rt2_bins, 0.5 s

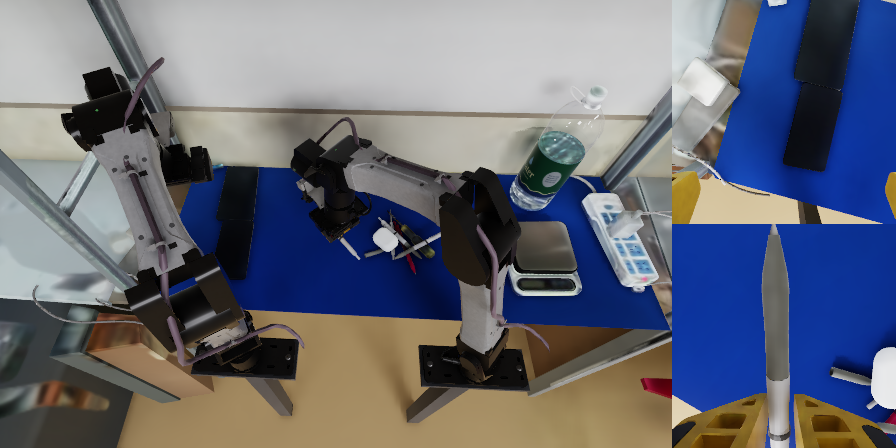R 244 54 111, 6 3 -100, 66 -75 1, 11. L 241 352 279, 39 10 -91, 25 -97 0, 94. Camera -198 32 828, 54 3 -84, 5 -100 -1

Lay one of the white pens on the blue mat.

0 108 173 113 129 136 58 239 128 128 128 128 128 128 0
